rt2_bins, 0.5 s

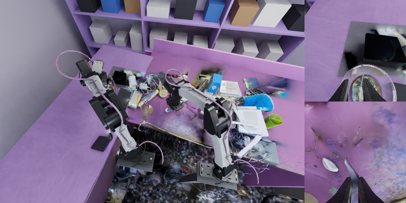R 327 55 41, 0 -1 -100, -70 -72 0, 7. L 408 540 184, 76 15 -64, 13 -99 -8, 15. Camera -121 114 831, 52 10 -85, 18 -98 0

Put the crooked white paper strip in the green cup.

0 127 128 128 128 128 128 255 128 129 128 128 128 128 214
